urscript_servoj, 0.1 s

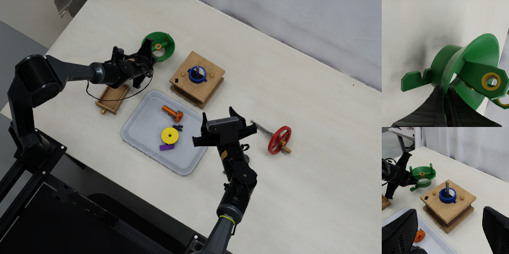R joints 8 70 -39 -91 -35 75, 322 -133 264, 64 65 -41, 71 -70 0, 65. L joints -27 111 -55 -83 -19 -33, 435 174 72, 67 2 -74, 73 11 67, 4. Camera -31 -272 1307, 26 17 -95, 54 -84 0
servoj([0.1345, 1.2289, -0.6845, -1.5949, -0.6115, 1.3047]) # right
rq_move(89) # right
servoj([-0.4640, 1.9448, -0.9596, -1.4463, -0.3251, -0.5756]) # left
rq_move(244) # left

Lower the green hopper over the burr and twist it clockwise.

rq_move(88) # right
servoj([-0.4678, 1.9305, -0.9774, -1.4647, -0.3280, -0.5586]) # left
rq_move(255) # left
